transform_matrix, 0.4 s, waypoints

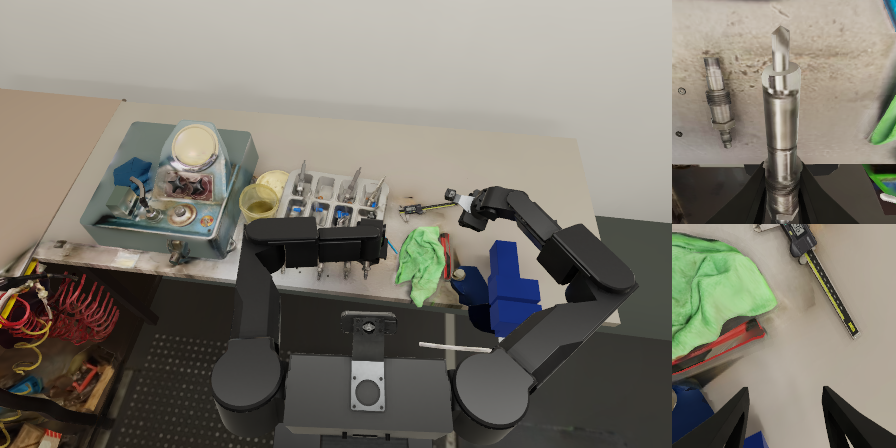R 542 -306 148, 33 15 -93, 88 -39 25, 49. L 420 -20 81, -4 1 -100, -9 -100 0, 19. Camera -126 38 1175, 52 3 -85, 4 -100 -1
right matrix: 0.330 0.885 0.328 0.542 0.906 -0.395 0.153 -0.306 0.265 0.247 -0.932 0.148; gripper: 0.049
left matrix: 0.995 -0.094 -0.045 0.420 -0.094 -0.996 0.008 -0.020 -0.045 -0.004 -0.999 0.081; gripper: 0.019

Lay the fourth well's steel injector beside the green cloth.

right matrix: 0.330 0.885 0.329 0.542 0.906 -0.395 0.153 -0.306 0.265 0.247 -0.932 0.148; gripper: 0.050
left matrix: 0.993 -0.107 -0.050 0.410 -0.107 -0.994 0.003 -0.025 -0.050 0.002 -0.999 0.043; gripper: 0.007
